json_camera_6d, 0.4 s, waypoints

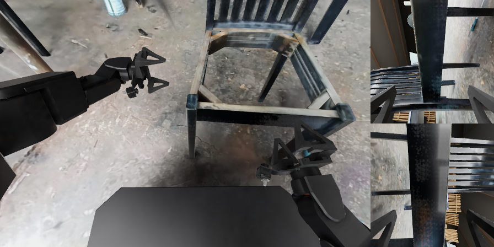R 260 27 417, -8 -87 49, -3 -49 -87, 99. L -71 -169 550, 100 6 -6, 2 50 87, 99. Base. Camera 768, -3 -50 -86
{"right": {"position": [0.260, 0.027, 0.417], "rotation": [-0.996, 0.086, -0.011, -0.033, -0.491, -0.870], "gripper": 0.099}, "left": {"position": [-0.071, -0.169, 0.550], "rotation": [-0.087, 0.865, -0.494, 0.025, 0.498, 0.867], "gripper": 0.099}, "base": [0.000, 0.000, 0.000]}

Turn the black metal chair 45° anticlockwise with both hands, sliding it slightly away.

{"right": {"position": [0.255, -0.019, 0.443], "rotation": [-0.996, 0.088, -0.004, -0.040, -0.490, -0.871], "gripper": 0.099}, "left": {"position": [0.043, -0.159, 0.537], "rotation": [-0.110, 0.864, -0.491, 0.035, 0.497, 0.867], "gripper": 0.099}, "base": [0.000, 0.000, 0.000]}
